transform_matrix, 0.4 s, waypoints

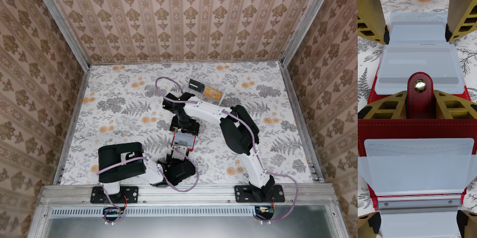R 277 0 40, -1 -1 -100, -23 -97 1, 76. L 199 18 18, 89 -20 -42, -24 -97 -3, 21. Camera -166 -1 954, 49 3 -87, 0 -100 -3
right matrix: 0.973 -0.230 -0.012 0.277 -0.230 -0.973 -0.009 0.000 -0.010 0.011 -1.000 0.040; gripper: 0.076
left matrix: 0.400 -0.237 0.885 0.199 -0.129 -0.971 -0.202 0.018 0.907 -0.033 -0.419 0.018; gripper: 0.021

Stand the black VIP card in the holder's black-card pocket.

right matrix: 0.965 -0.262 -0.002 0.272 -0.262 -0.965 0.024 0.000 -0.009 -0.022 -1.000 0.031
left matrix: 0.400 -0.237 0.885 0.199 -0.128 -0.971 -0.202 0.018 0.907 -0.032 -0.419 0.018; gripper: 0.000
